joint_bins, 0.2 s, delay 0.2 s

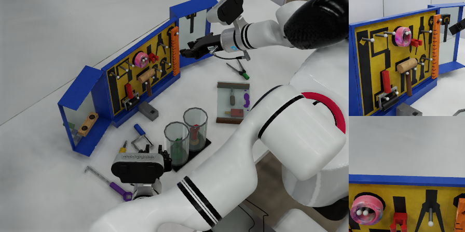R joints 46 101 -145 -106 -2 77 84, 447 -52 198, 77 17 -62, 18 -98 -5, 30. L joints -10 -65 167 81 -44 44 -7, 302 211 150, 62 -66 -42, -73 -69 0, 22. Camera -146 582 1050, 43 -42 -80, -70 -72 0

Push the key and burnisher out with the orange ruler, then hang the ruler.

136 129 135 129 135 140 126 123 128 128 128 128 128 128 128 91
